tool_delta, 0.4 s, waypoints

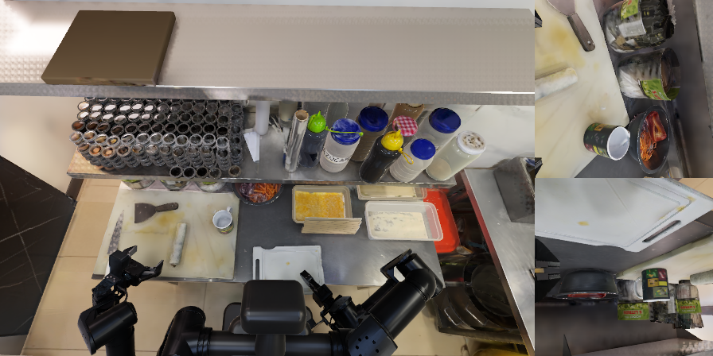R 149 1108 133, -59 24 77, -10 -97 23, 5. L -414 974 194, 34 57 75, 90 3 -43, 107. Camera 1210, 0 89 45, 100 0 0

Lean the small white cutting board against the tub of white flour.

R563444419475503495518
